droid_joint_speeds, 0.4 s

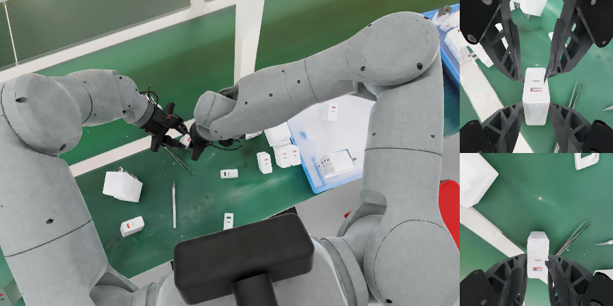R joints 13 -67 -36 -110 -64 -32 21, 375 44 78, 20 31 -93, -86 51 -1, 30. L joints 157 84 -97 -79 -79 -38 -41, 390 73 51, -27 -48 -83, -87 50 0, 28. Camera 77 7 823, 30 -7 -95, -24 -97 0

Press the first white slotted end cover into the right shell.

[0.05, 0.04, 0.00, -0.06, 0.02, -0.02, 0.01, 0.62, 0.00, 0.00, 0.00, 0.00, 0.00, 0.00, 0.00, 0.81]
